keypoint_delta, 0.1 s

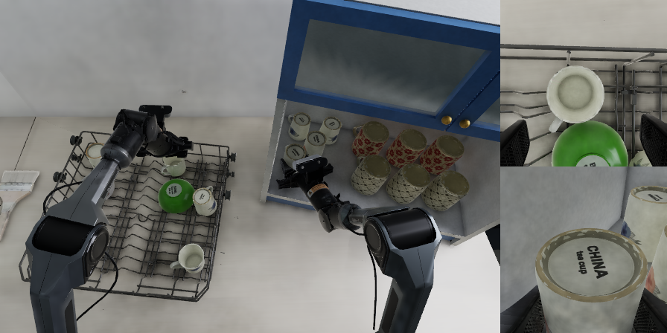R 159 769 493, -33 29 90, 94 1 35, 60. L -190 727 484, 8 94 34, 100 -6 -5, 82. Camera 871, 4 85 52, 100 -4 0

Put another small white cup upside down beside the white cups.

R500502501519502506483500493 L496508504503503494493502495
